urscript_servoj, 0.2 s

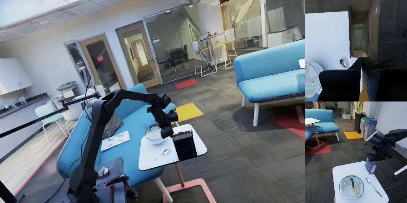R joints 33 133 101 -50 9 46, 410 239 161, 20 -5 -98, -23 -97 0, 0. Camera 256 -441 623, 16 93 -33, 92 -26 -29
servoj([0.5814, 2.3194, 1.7661, -0.8729, 0.1509, 0.8069])
rq_move(255)

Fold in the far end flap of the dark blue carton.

servoj([0.5641, 2.3524, 1.8057, -0.8783, 0.1490, 0.7904])
